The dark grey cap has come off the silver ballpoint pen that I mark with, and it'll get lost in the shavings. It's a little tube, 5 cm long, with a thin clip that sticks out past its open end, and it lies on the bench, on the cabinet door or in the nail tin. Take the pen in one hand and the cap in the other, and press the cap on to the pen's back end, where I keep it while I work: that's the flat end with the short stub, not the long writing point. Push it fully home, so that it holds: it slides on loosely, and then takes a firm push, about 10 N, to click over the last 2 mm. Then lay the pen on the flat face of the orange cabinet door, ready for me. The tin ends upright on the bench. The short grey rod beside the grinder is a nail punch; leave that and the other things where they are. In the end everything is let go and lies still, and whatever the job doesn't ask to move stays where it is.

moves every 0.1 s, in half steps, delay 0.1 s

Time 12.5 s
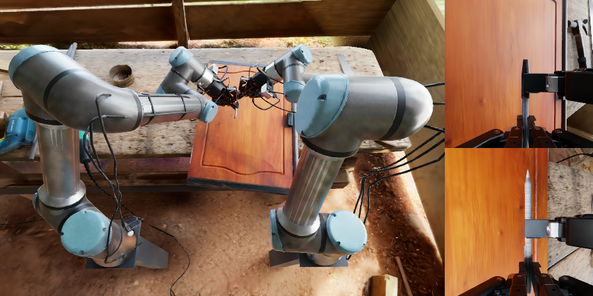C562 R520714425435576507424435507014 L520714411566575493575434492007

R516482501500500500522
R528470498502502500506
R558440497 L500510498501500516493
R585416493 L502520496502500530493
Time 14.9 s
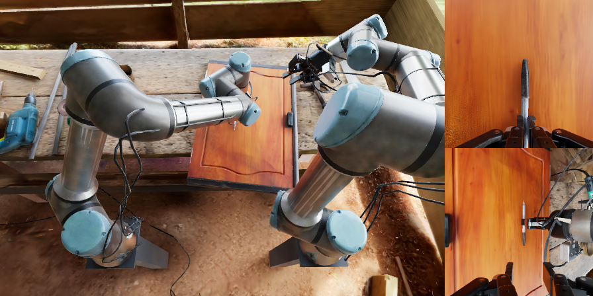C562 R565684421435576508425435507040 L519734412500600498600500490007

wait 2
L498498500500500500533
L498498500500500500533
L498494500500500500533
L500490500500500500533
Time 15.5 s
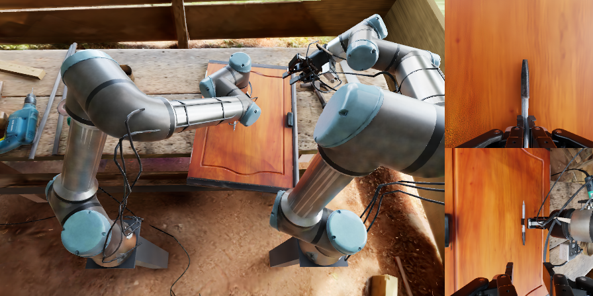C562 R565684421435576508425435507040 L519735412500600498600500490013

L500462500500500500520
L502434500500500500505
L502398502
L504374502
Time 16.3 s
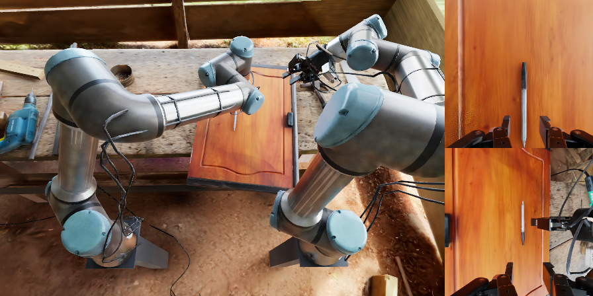C562 R565684421435576508425435507040 L519718411499600498600500490040

L502464502
L502480502
L502486502
L502490502
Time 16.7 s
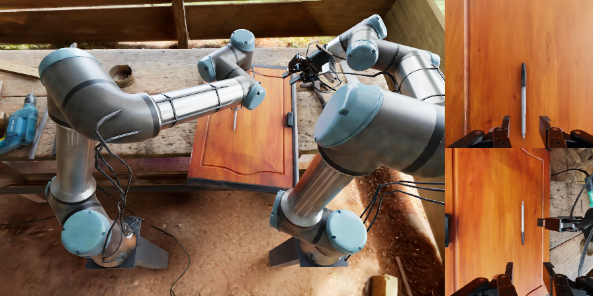C562 R565684421435576508425435507040 L519713411499600498600500490040

L502492502
L502496500
hold
hold
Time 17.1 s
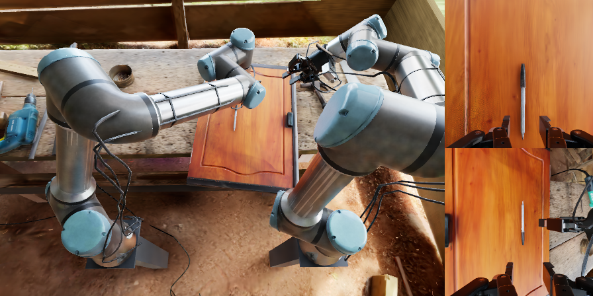C562 R565684421435576507425435507040 L519712412500600498600500490040

hold
hold
hold
hold
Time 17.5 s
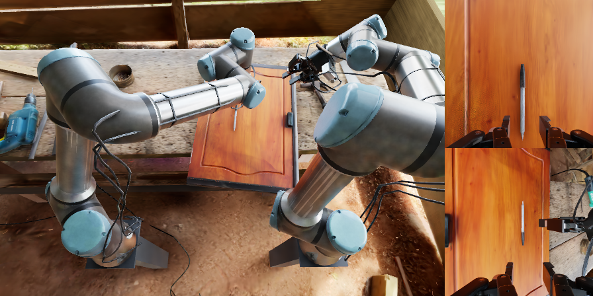C562 R565684421435576507425435508040 L519712412500600498600500490040

hold
hold
hold
hold
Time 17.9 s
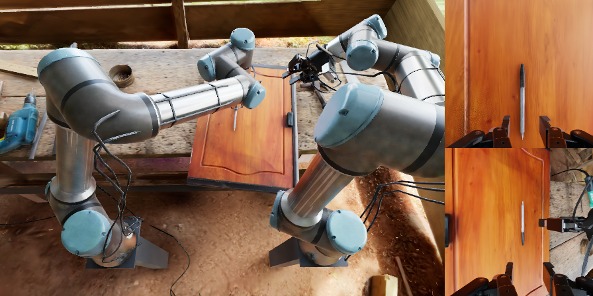C562 R565684421435576507425435508040 L519712412500600498600500490040

hold
hold
hold
hold
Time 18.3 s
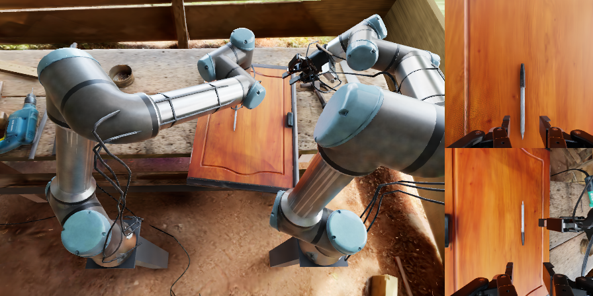C562 R565684421435576507425435508040 L519712412500600498600500490040

done
